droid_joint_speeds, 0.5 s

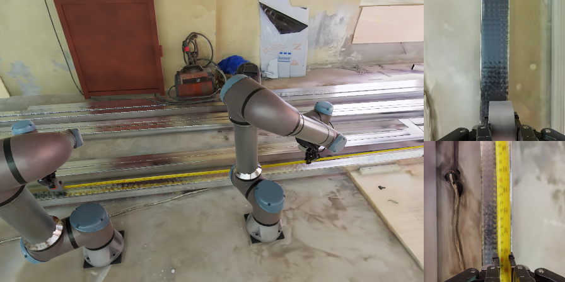R joints 21 -98 131 -123 -91 -157, 260 -626 113, 0 1 -100, -100 2 0, 13. L joints 109 -102 132 -121 -90 110, 287 571 119, -1 0 -100, 100 0 -1, 28. Camera -620 -10 1003, 77 -12 -62, -15 -99 0

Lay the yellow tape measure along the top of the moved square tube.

[0.15, 0.01, 0.00, -0.01, 0.00, 0.15, 1.00, 0.06, 0.16, -0.13, -0.04, 0.00, 0.06, 1.00]
